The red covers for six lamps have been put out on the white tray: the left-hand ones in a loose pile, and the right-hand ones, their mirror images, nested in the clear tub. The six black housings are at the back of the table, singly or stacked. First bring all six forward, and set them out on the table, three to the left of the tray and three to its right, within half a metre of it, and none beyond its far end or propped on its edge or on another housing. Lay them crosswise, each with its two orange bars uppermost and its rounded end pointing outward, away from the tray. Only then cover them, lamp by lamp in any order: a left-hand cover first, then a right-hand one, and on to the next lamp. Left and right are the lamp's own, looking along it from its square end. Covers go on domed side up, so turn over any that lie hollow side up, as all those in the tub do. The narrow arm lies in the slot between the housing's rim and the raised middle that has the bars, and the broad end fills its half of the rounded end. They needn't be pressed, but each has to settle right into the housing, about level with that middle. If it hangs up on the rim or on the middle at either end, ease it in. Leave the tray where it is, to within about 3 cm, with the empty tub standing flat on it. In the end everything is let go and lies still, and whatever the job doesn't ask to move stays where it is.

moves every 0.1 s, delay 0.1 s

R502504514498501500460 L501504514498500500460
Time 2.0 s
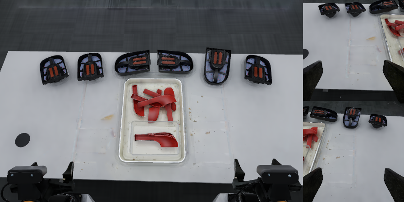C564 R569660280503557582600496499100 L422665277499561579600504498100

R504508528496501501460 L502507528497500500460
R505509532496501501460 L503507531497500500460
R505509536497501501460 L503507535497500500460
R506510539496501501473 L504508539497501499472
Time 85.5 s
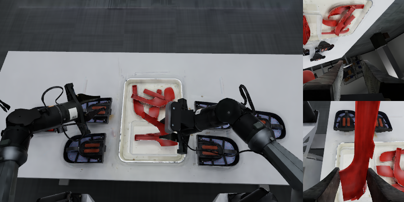C564 R501663303430571505505498600044 L458655323568552552466460585032

R498489502505498512490 L529487483495505488500
R498488502506497514490 L534483479495506486500
R498486503506496515490 L535482476493507485500
R498485503507496516490 L535481475492507485500
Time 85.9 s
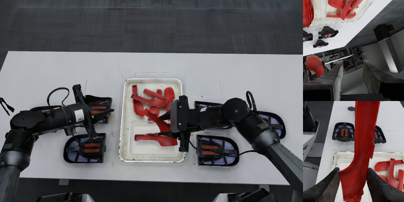C564 R500658304421561508504492600044 L467649318576544547466466588032

R499486503507496515490 L532483476492507486500
R499492501504497510490 L530482474492508486500
R500497500501498505490 L527483474492509487500
R500502499 L524485476492509489500
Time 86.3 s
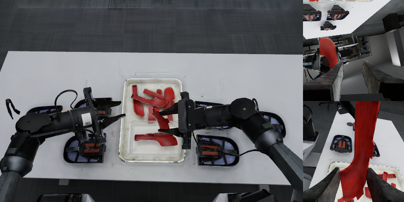C564 R499653305413548509501484599043 L477642311586534538469475592032

R501504499 L518491482493506492500
R501505499497501501490 L517496489494506494500
R500505499497501501490 L518499494496506494500
R500504499 L517501496496505494500
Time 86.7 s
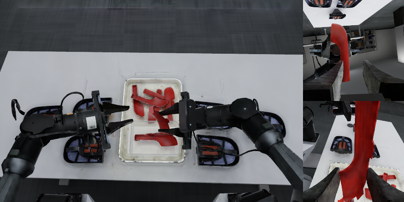C564 R499653305412547508501484599043 L483638305591528530474482595032

R500503500 L515503499496505495500
L513504500497504497500
L512505501497503497500
L511505501497503497500
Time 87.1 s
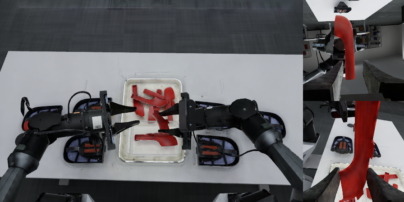C564 R499653305412547508501486599043 L488637304594523524479485597032

L510505502497502497500
L510505502497502498500
L507505502497501499500
L504506502
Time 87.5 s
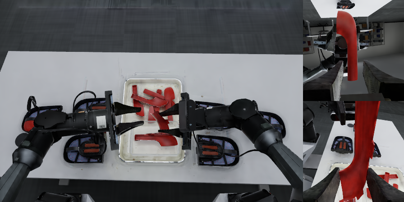C564 R499654305412547508501486599043 L491637304596520521482487597032

L502505503
L502505504
L502506504
L501506504
L501504503
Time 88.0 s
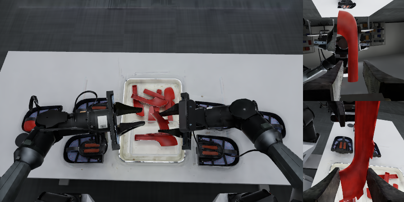C564 R499654305412547508501486599043 L491637304596520520482488598032

L501503501
hold
hold
hold
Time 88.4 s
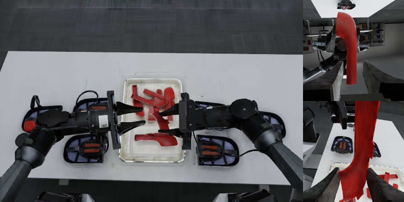C564 R499654305412547508501486599043 L492638304596520521482488598032

hold
L507503501
L513504502501500499500
L516504504
L511503503
